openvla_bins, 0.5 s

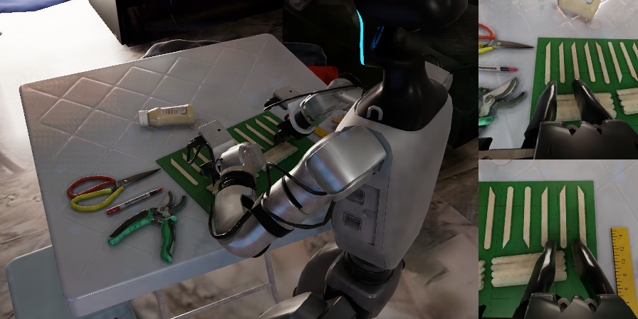R 103 -55 1198, -35 35 87, 80 -37 47, 21. L -59 21 1070, -44 15 88, 79 -39 46, 21. Camera 746, 0 -76 -65

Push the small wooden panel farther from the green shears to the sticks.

131 125 122 131 127 129 79 128 128 128 128 128 128 79
